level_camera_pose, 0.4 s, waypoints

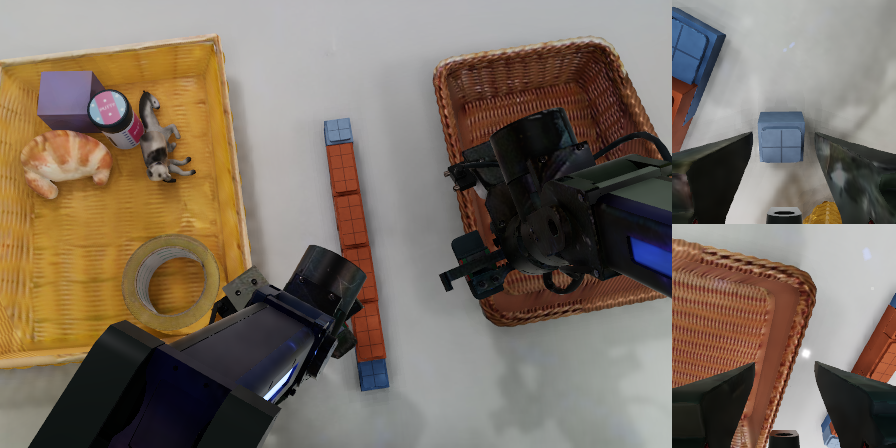R 173 679 148, -3 99 10, -92 1 -39, 47. L -43 785 51, -2 100 0, -80 -2 -60, 46. Camera 802, 0 97 26, 100 0 0
R543670287497599510408501461047 L489696263498600500420498440046

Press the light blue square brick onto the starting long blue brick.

R543670287497599511408501462047 L489691263501600498420499440047
